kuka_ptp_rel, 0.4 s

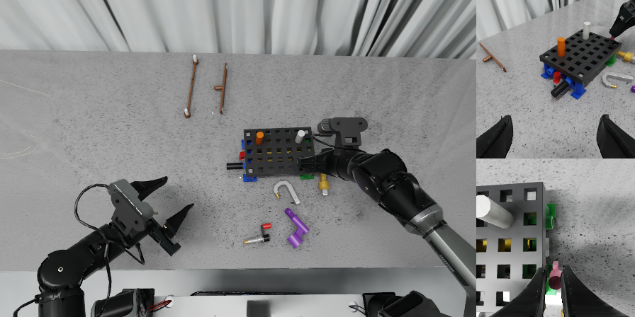R joints 25 83 -63 -6 45 25, 329 -144 82, 49 13 -86, 8 -99 -10, 10. L joints 16 42 -33 -63 62 80, 213 176 160, 68 -63 -37, -69 -72 -5, 67. Camera 61 52 740, 37 0 -93, 2 -100 0

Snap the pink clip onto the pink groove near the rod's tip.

R: PTP_REL {A1 -0.04, A2 0.06, A3 -0.05, A4 0.06, A5 0.01, A6 0.00}
R: GRIP(0.0)
L: GRIP(68.2)
